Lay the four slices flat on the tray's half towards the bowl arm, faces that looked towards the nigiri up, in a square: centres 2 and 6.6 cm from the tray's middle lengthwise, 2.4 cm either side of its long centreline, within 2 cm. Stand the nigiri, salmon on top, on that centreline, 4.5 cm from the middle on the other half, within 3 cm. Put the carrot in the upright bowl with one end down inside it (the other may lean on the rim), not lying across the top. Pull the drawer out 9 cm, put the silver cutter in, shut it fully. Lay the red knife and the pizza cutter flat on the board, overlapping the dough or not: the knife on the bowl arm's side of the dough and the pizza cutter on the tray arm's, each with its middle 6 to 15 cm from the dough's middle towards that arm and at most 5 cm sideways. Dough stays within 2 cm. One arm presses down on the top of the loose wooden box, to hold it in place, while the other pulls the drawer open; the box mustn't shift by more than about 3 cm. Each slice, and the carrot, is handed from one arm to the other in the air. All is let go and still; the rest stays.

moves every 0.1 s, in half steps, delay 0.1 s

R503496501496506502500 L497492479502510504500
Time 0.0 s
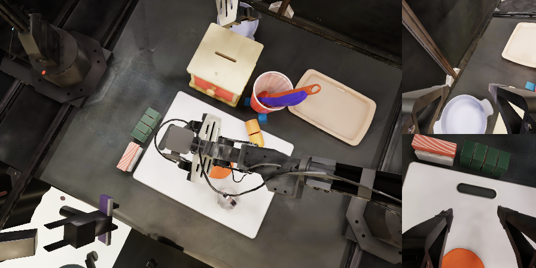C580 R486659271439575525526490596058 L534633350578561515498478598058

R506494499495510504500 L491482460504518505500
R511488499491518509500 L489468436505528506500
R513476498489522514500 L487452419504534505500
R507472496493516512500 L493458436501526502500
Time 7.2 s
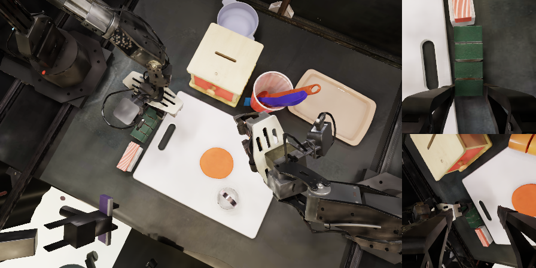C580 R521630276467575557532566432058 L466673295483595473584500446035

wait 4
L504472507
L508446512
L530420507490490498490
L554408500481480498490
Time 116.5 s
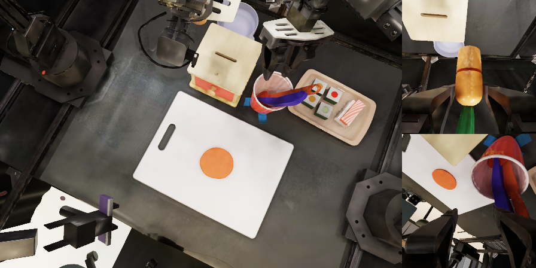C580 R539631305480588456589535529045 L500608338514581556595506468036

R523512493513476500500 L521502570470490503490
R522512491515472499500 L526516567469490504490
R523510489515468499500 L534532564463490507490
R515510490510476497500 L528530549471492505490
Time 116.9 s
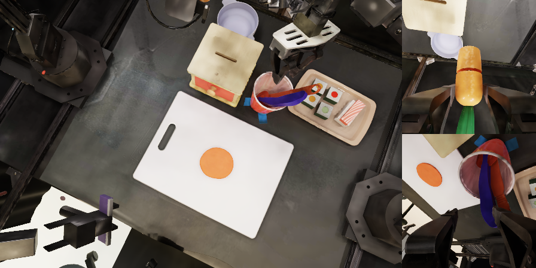C580 R544632304486592462583532546045 L502607351510591541596502472036

R513508489511474495500 L531540545470490506490
R514510488513468494500 L539552539463492507490
R508506489509476496500 L531544532472492507490
R508506489509476496500 L531552532471490505490
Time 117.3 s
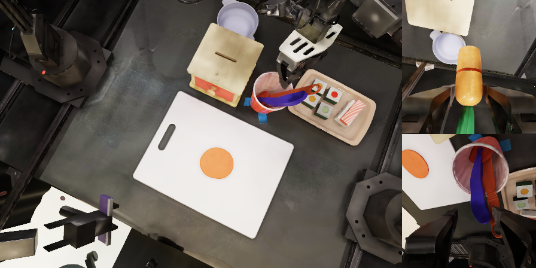C580 R547632302493594468574526562045 L507613359506597525597500477036

R510504488510470493500 L540564523465492506490
R508506489508474494500 L535556521471494505490
R504504489507474492500 L533562522471492505490
R504502489509472491500 L539570512467492505490
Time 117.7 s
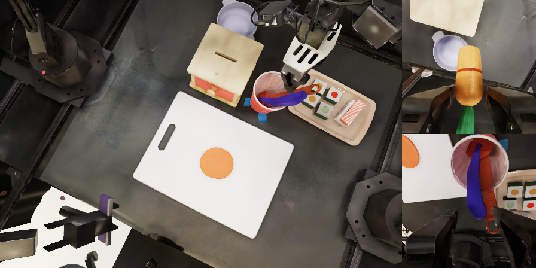C580 R549632300500596473564521574045 L511621363502600509598499482036

R504502489508476489500 L538568508470494506490
R501500488508476489500 L538570508470492506490
R501498488507474488500 L540574505469492504490
R499498489507474488500 L539576503469492504490
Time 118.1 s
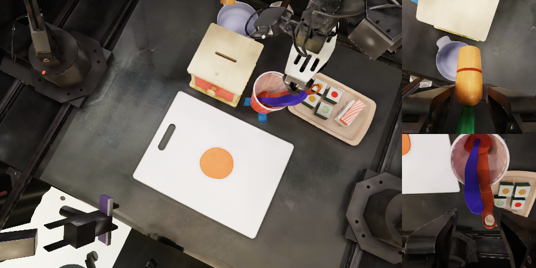C580 R550630299508598480552513584045 L517631365499600492599500486036

R499514489504480489500 L536580500470494503490
R500530491503486492500 L535584498473494504490
R503540492502492495500 L532576498477494503490
R499530494500496496500 L521572498485496501490
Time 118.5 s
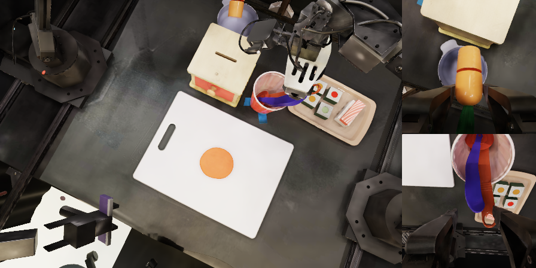C580 R551632297515598484543508590045 L522644365497597477599501490036

R498518496 L513570500488498499490
R496512497 L507552501493498499490
R496512497 L503550501494498501490
R496512497 L500550500
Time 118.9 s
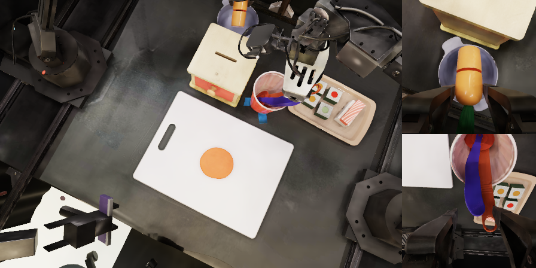C580 R551634297516598485542507590045 L525653365498596474600500491036

R496510497 L500550500
R499510498 L500540500
R500508500 L500534500
R500506500 L500532500
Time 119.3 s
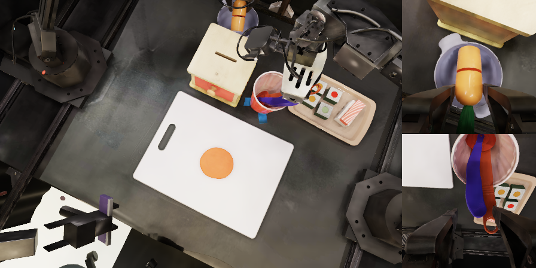C580 R550634296517597485541507591045 L525658365498596474600500491036

L500534500
L498534501
L498530501
L498530501
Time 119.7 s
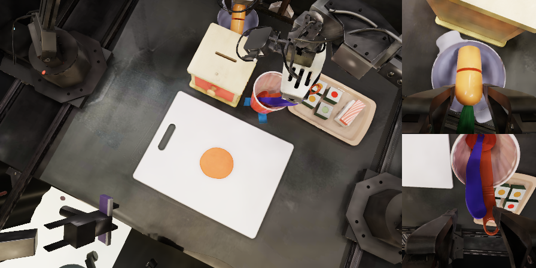C580 R550635296517597484541508591045 L525662365497596474600500491036

L499526498
L497522499
L497518499
L497516499
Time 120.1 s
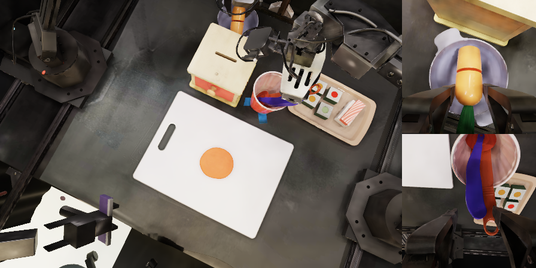C580 R550635296517597484541508591045 L525664365498596474600500491036

L500512500
L499512498
L500512500
L500508500
L501504502
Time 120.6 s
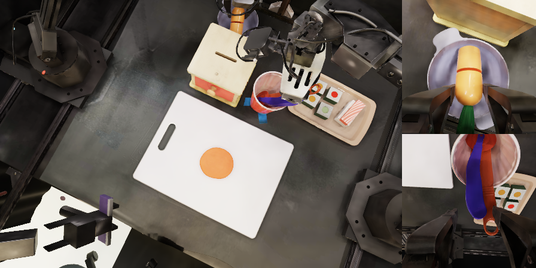C580 R550635296517597484541508591045 L525665364497596472600500491036

hold
hold
hold
hold
hold
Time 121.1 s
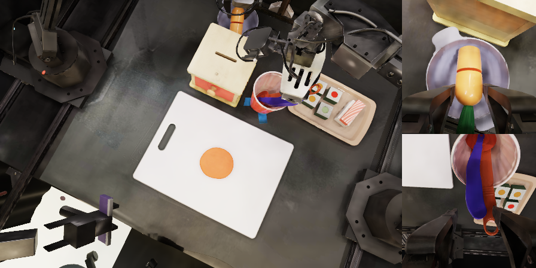C580 R550635296517597484541508591045 L525665365497596471600501492036

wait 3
R502512499 L498502501500500500514
R506526499 L498502501500500500513
R506538495 L499500498500500500511
R506542495
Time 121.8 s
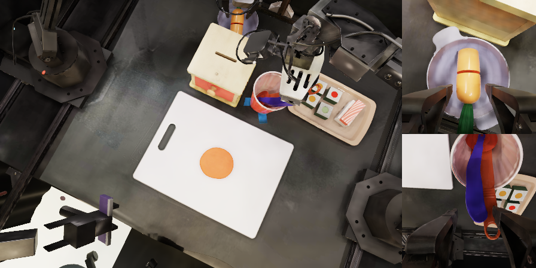C580 R551638296517597484541508591045 L525665365497596471600500492047

R507540496 L500486504
R507538496 L499472507
R505524497 L502446517
R504510500 L503428523
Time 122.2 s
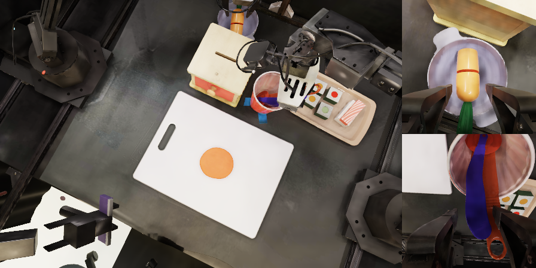C580 R552645295517597484542508591045 L525663365497596471600501491047

R503504501 L501442520
R504502500499500498460 L497438508501494497500
R504500500499500498460 L496424497500490496500
R504500500501500497471 L492420470496482491500
